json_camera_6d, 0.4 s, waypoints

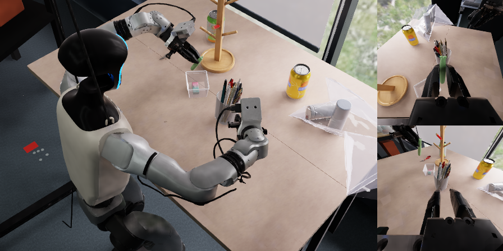R 146 -25 1186, -10 -46 88, 99 -6 8, 18. L 25 -201 1306, 76 63 14, -46 68 -57, 11. Camera 1069, 0 -64 -77
{"right": {"position": [0.146, -0.025, 1.186], "rotation": [-0.019, -0.887, -0.461, 0.995, -0.062, 0.080], "gripper": 0.018}, "left": {"position": [0.025, -0.201, 1.306], "rotation": [0.457, -0.374, -0.807, -0.460, 0.677, -0.575], "gripper": 0.011}}

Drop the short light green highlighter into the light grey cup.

{"right": {"position": [0.145, -0.018, 1.185], "rotation": [-0.035, -0.894, -0.447, 0.993, -0.081, 0.083], "gripper": 0.018}, "left": {"position": [0.025, -0.201, 1.306], "rotation": [0.458, -0.374, -0.807, -0.460, 0.677, -0.575], "gripper": 0.000}}
